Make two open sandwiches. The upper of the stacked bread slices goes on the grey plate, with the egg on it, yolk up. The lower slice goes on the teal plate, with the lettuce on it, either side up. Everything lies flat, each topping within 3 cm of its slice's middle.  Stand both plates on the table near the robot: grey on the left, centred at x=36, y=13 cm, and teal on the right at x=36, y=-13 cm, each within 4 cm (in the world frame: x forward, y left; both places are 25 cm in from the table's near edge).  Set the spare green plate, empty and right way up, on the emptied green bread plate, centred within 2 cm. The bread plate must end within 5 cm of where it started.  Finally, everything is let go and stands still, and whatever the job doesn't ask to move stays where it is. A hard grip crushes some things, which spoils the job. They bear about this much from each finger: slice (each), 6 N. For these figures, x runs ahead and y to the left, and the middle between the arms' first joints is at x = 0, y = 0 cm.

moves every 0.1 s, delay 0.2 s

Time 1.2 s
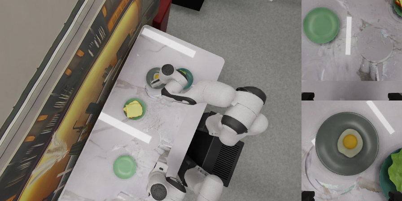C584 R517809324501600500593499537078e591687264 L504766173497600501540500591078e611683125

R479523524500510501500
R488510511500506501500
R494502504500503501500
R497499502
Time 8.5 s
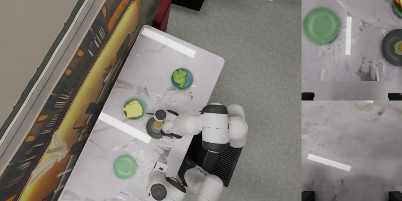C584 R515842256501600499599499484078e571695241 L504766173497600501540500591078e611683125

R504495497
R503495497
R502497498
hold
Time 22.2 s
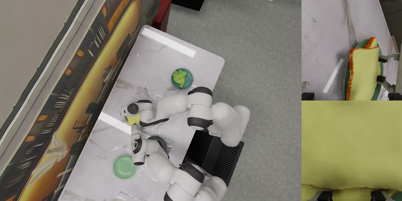C584 R462835266488599501404489476040e559713264 L469828233487565574487424564078e534700174

R501503498 L502500502
R501503498 L502500502
R501503498 L502500501
R501503498
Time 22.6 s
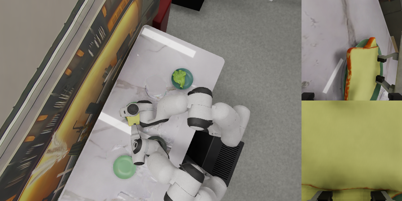C584 R462835265488599501404489476040e559713264 L469828234486565575488424564078e534700174

R501503498
R500502499
hold
hold
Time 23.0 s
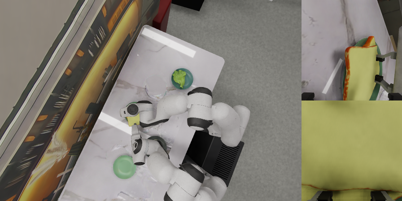C584 R462836264490599500404490475040e559714264 L469829234486564575489424563078e534700174

hold
hold
hold
hold
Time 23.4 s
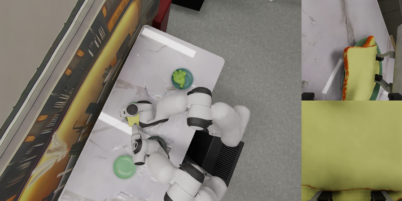C584 R462836265490600500403491476040e559714264 L469829234486564575489423563078e534700174

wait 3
R502499492 L501499499
R503499484 L502498498
R504499484 L501498499
R505500486
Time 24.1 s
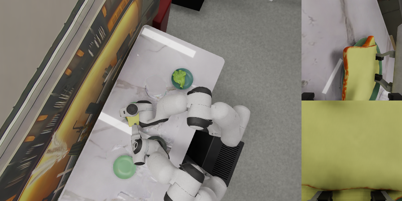C584 R462836263490600499403490476040e559714264 L470828234486564575489423563078e535699174

R505500491
R505499495
R505499497
R505499498
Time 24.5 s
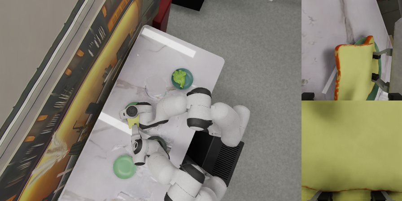C584 R462836261490600499403490476040e559714263 L470828234486564575489423563078e535699174

R505499498
R505499498
R504499498
R503498499
R502497500
R502497502
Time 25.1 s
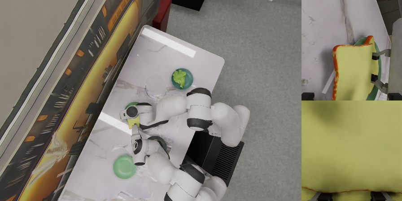C584 R462836260491600499403491476040e559714263 L470828234486564575489423563078e535699174

R501497502
R500498502
hold
hold
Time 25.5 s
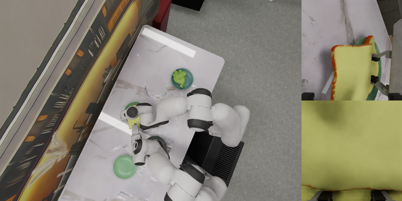C584 R463835260491600500403491476040e559713262 L470828234486564575489423563078e535699174

hold
hold
hold
hold
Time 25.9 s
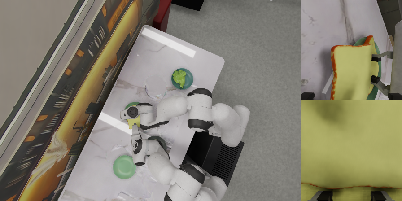C584 R463835260490600500403491476040e559713262 L470828234486564575489423563078e535699174

R500500499490500499500 L498506508
R500499498480500497500 L497511517
R500499498477499496500 L495513521
R499500501478498496500 L493515523
R497502502486498497500 L491514520500500500500
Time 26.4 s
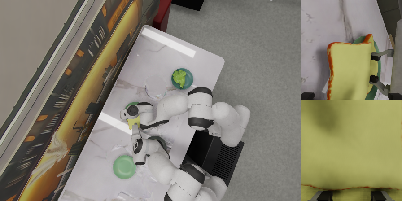C584 R464834259491599490403489479040e560713266 L470828236487564576489423563078e535700174

R494503499493498499500 L491512518
R493503496496497499500 L492506512504499501500
R493502494497497499500 L493499508508499502500
R493502496497497499500 L494492505513499503500
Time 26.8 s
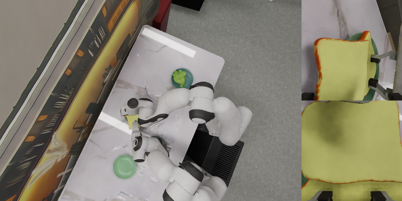C584 R465835260492598482403489480040e562714271 L470829240487562578489421561078e533701175

R494502498497497499500 L495487501516500503500
R494502499497498499500 L496485499515500503500
R495502499497498499500 L497483500513500503500
R496502499 L499489500507500503460
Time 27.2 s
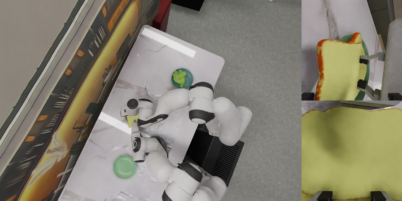C584 R464835260493598482403489479040e562715271 L468826241486552584490414551078e532701174

R498502500 L502495500502500502460
L503499500501501501467
R502502499 L503500500501501501489
R503502499 L502500500501501501509
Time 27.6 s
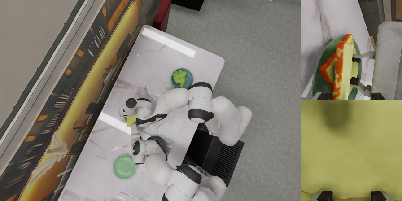C584 R462834260493598480403489478040e561716272 L468824240485548587491412547021e532701173

R503502499 L502500500
R502501499 L502499499
R502501499 L502499499
R502501500 L502498500501501501480
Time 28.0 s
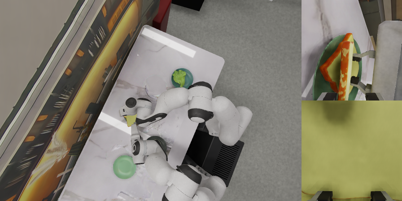C584 R462835260493598479403489478040e561716272 L468824240485548587491412547030e532700173

R502501500 L501498501501501501480
R502501499 L501497501501500501492
R502501499 L500497501
R502501499 L500497501
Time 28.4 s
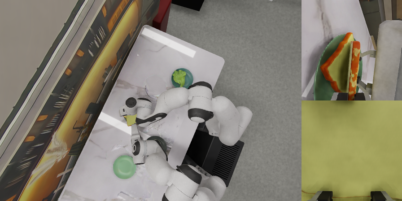C584 R462835260493598479403489478040e561717272 L468824240485548587491412547009e532700172

R502501499 L500497501
R502501499 L500498501
R502501499 L500498501
R502501499 L501498501
R502501499
R502501499
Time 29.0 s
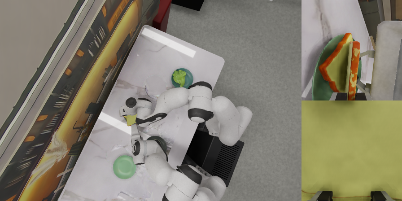C584 R462835260494598479403489478040e561717272 L468823240485547587491412546009e532700172

R502501499
R502501500
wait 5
R500492508 L500491498
R499484516 L501480496
R500473521501501500500 L504470485499502500500
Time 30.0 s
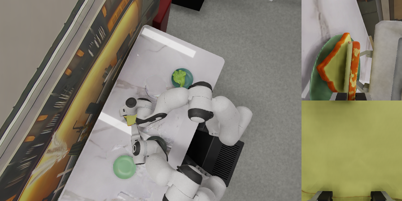C584 R463835260494598479403489478040e561716273 L468823240485547587492412546009e533699172

R501463525502501499500 L508462473498503499500
R511463503503503499528 L518471448496507498500
R521467479505504498528 L526482428495510498500
R536478446507506497516 L532493413495512497500
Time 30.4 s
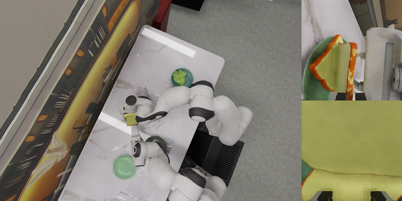C584 R464831263495598480403491479060e563713271 L470814234487547587496412547009e538693166

R548487424509508496500 L535500406495513497500
R551490417510509497500 L536501408496513497500
R551491421512510498500 L536499412496514498500
R548489430513510499500 L535498415496514499500
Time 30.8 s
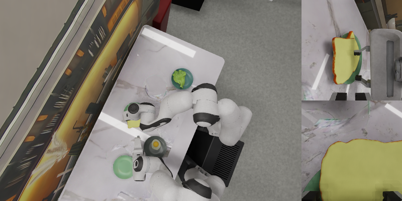C584 R476831243502598482402498482065e565707264 L477814211496551586499414551009e542688157

R545488436513510500500 L534497417495514499500
R542487438512510500500 L533498417495514500500
R540488437511510501500 L532498418495514500500
R536488440511509501500 L530498422495513500500
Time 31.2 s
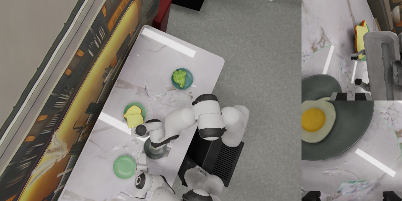C584 R492833219508599490401507489065e567701250 L487813186507554584506416554009e545684148

R532489444510508502500 L529499426496512500500
R522488458508507503500 L523500441496510500500
R513488471507506504500 L518500454497508499500
R500487490505505505500 L510501474497506499500
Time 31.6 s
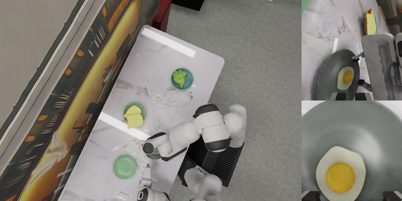C584 R506834199512599497401512496065e568698240 L495813164515557581512418556009e548682141

R492487503504503505500 L505502488498504499500
R488486508503502505500 L502502495498504499500
R487487508503502505500 L502503496498503499500
R488486505503502505500 L502503495498503499500
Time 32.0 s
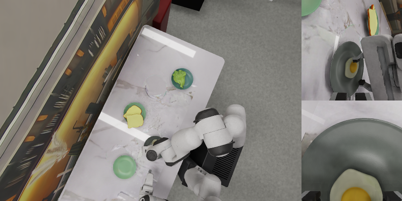C584 R509834196513599499401513499065e569697236 L497812159517557580513418556009e549682138

R489486504503501505500 L502503495497503499500
R489486503503501505500 L502503495497503499500
R489486503503501505500 L502503495497503499500
R490488502502501504500 L501503495498503499500
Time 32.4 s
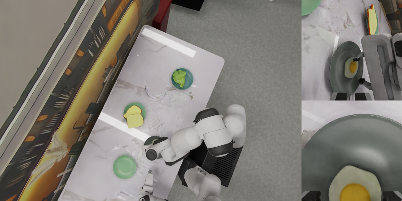C584 R508834196512599500401512499065e570696236 L497812159518557580514418556009e549682138

R493491501501501503500 L500502496
R497496500 L498502497
L497501497
R501502499 L497501498
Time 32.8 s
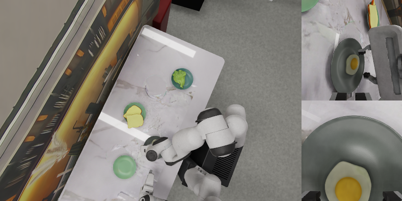C584 R505830197508600501400508500065e571695236 L498813159520558579515419556009e549682138

R501503499 L497501499
R501503500 L498502500
R501503500 L499502500
R501503500 L499502500
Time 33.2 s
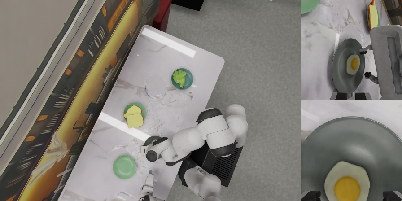C584 R505830197508600501400508500065e572695236 L497812158520558579515419556009e549682138

R500502499 L499502500
L500502500
hold
hold
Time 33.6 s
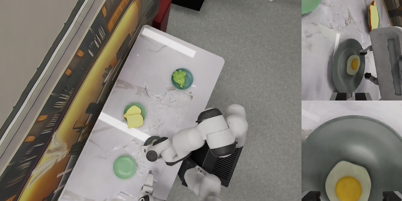C584 R506830197508600502400508501065e572695236 L497813158520558579514419557009e549682138

hold
hold
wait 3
R489497518496499501474 L492501520499496500540
R480494537493499501474 L484502540498493500540
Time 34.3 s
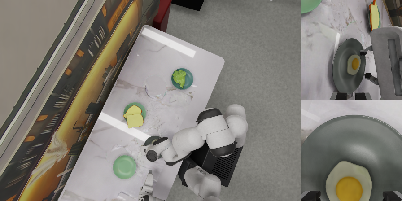C584 R506830197508600501400508501060e571695238 L497813158520559578514419557016e548682139

R467490566487497501486 L473503570497488501540
R458487586483497501508 L466505591496485501533
R455485593481496501500 L464506600496484500522
R455486591480495501500 L464507598496484499507
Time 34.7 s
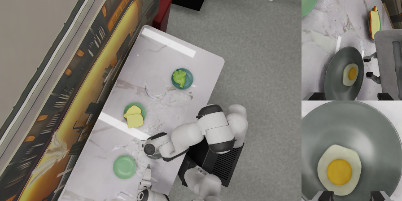C584 R497828215507599492400507499041e572696247 L490814177511561578509421560074e548683145

R458487583480495500500 L464508592496484499500
R459487576480494500500 L462510586496483499500
R458487573480494500500 L462510579496484500500
R457487573479494500500 L463511575496484500500
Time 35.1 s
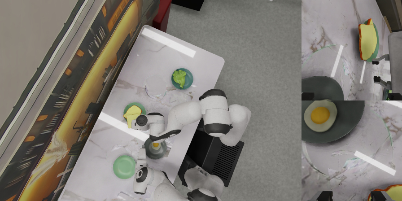C584 R486824241505598479400505496040e572698262 L482814203502564577501423564078e546685154

R456487573479494500500 L468510559497487500500
R454487574478494501500 L473509545497489500500
R455487570479494501500 L480507524498492500500
R456488567479495502500 L485505509499494500500
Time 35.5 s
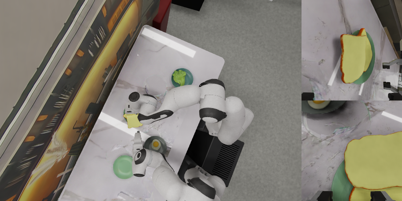C584 R474819269507593464400504491040e570708277 L474816225493567574493425566078e542689163

R462490551481495502500 L490503498500496500500
R468493538484496502500 L493501494500496501500
R479496517488497502500 L494499493500496501500
R487497502491497502500 L494498494500497501500
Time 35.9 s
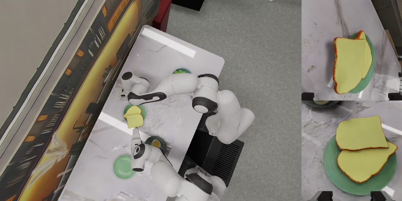C584 R466817286508588454401503489040e568718284 L473818227493567574492426567078e540691166

R493496493493497502500 L495498495500497501500
R496493491495497502500 L495498495500497501500
R498492493495497501500 L495498495500497501500
R499492495496497501500 L496498496
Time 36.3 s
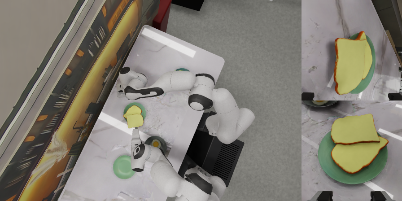C584 R463819287507587450401502488040e565724286 L472818226492567574491426567078e540691166

R500492496496497501500 L497498497
R500493496496498501500 L499498499
R500494497496498501500
R500496498497499501500
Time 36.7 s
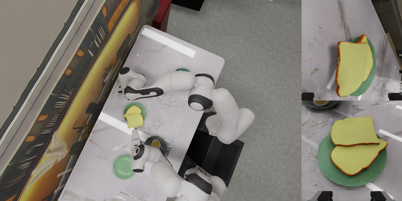C584 R462817286507586449401501487040e565724286 L471818225490567574489426566078e540691166

R500498499
hold
hold
hold
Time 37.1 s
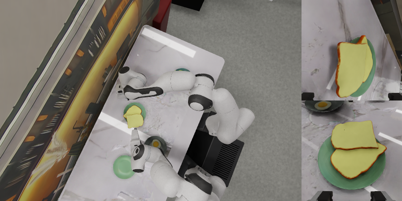C584 R462816286507585447401500486040e565724286 L471817225490567574490426566078e540691166

hold
hold
hold
hold
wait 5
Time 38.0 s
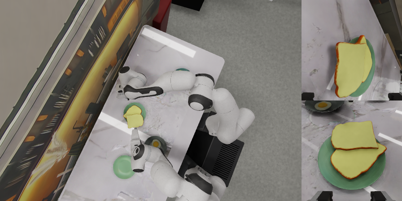C584 R462817286507585447401500486040e565725287 L471817226490567574491426566078e540691166

R502507485496500500500 L496514514502500500500
R504514470492499501500 L491528529504500500500
R507524450487499502500 L488535536504500500500
R508533437484499503500 L485540539505501500500
R508536439485500504500 L485539535504501500500
R507536445487501504500 L485535530504501500500
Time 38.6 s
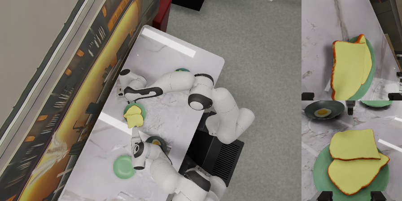C584 R464822272508576436401498485040e565727287 L470823233489565575491424564078e537696170

R506532463491501504500 L487528524
R504528478495501503500 L489523520
R502523491498502503500 L491514514
R500519499501502502500 L493507509
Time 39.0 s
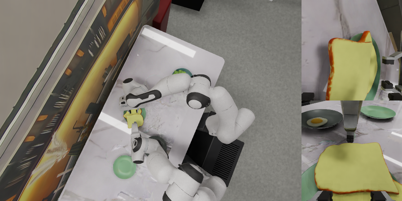C584 R465831260507570429401495485040e564731288 L469830237489564576491423564078e533701174

R500510498501502502500 L494503507
R500502495 L495502506
R500500494 L495502506
R500500494 L495503506
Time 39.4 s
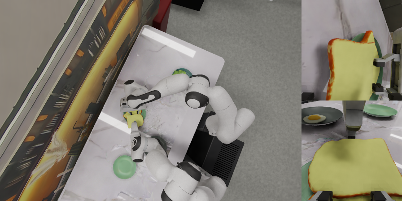C584 R466834259506569428401494485040e563733289 L468831238489564576491423564078e532703175

R501501496 L495503506
R502502498503501501500 L495503506
R502502499503501501500 L495503505
R502502499503501501500 L496504503
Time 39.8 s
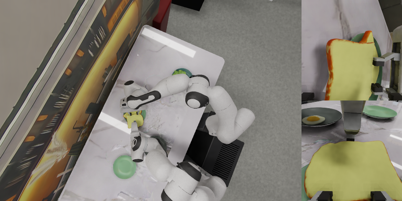C584 R465834257506569428401493485040e563733289 L468831239489564576491423563078e531703176

R503501499 L497504502
R503500500 L499502501
R503500500
R503500501
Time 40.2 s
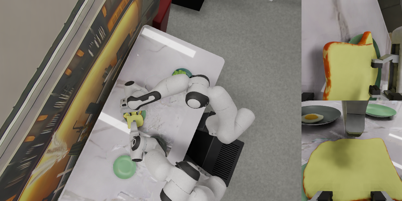C584 R465834257505570429401492486040e563733289 L467832240489562577491422562078e530704176

R502500502
R501500502
hold
L501499499
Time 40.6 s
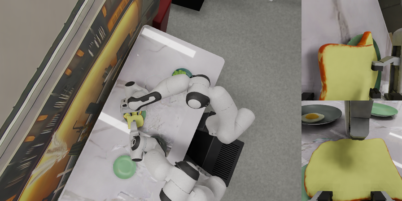C584 R466834257505571429401493486040e563732288 L467832240489562577491422562078e530704176

hold
L501499499
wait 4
R499500498 L501496502501500500500
R499500497 L502493505503500500500
R499500498 L502488503508500501500
L502484500512500502500
L501481497514500502500
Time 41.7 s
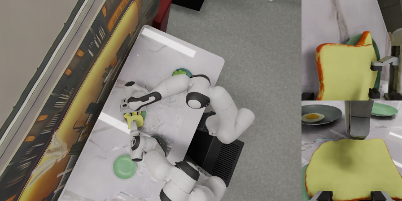C584 R466834257505571429401493486040e563731288 L467831241490561579492421560078e530704175

L502479494514499502500
L502479497511499501500
L503479500509499501500
L504486501505499500460
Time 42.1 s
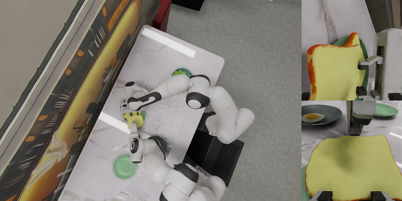C584 R466834257505571429401493486040e563731288 L466826240489549586494413549078e530703172

L505494499502499500460
L505498498501499500468
L505500497501499500490
L504499497501499500508
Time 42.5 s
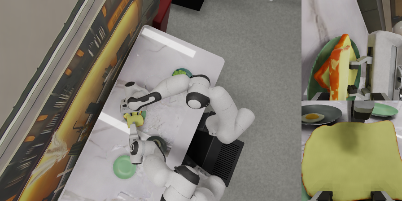C584 R466834257505571429401493486040e563731288 L466824241489548587494412547021e530701171

L504499497
L503498497
L503498497
L503497498501499499480
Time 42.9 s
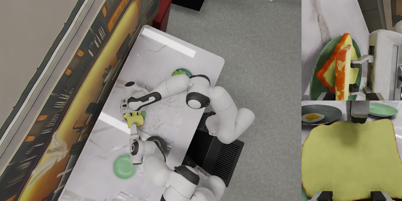C584 R466834257505571429401493486040e563731288 L467824240489548587494412548030e530701171

L503496499501499499480
L502496499501499499494
L502496500
L501497500
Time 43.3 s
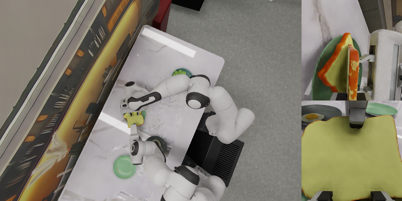C584 R466834257505571429401493486040e563731288 L467824240489548587494412548009e530701171

L501498500
L501498500
hold
hold
hold
